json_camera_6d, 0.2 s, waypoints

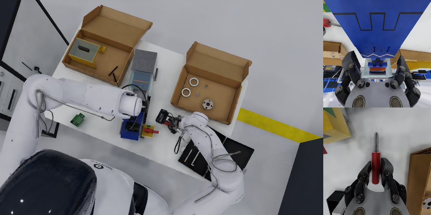R 47 87 1325, -43 2 90, 44 -87 23, 24. L -123 -14 1260, 4 0 100, -98 -18 3, 108. Camera 1321, 1 -25 -97
{"right": {"position": [0.047, 0.087, 1.325], "rotation": [-0.787, -0.499, -0.364, 0.441, -0.866, 0.235], "gripper": 0.024}, "left": {"position": [-0.123, -0.014, 1.260], "rotation": [-0.177, 0.984, 0.010, -0.984, -0.177, 0.035], "gripper": 0.108}}

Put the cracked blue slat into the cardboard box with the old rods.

{"right": {"position": [0.048, 0.088, 1.324], "rotation": [-0.790, -0.495, -0.362, 0.439, -0.869, 0.229], "gripper": 0.008}, "left": {"position": [-0.124, -0.008, 1.272], "rotation": [-0.172, 0.985, 0.009, -0.984, -0.172, 0.040], "gripper": 0.074}}
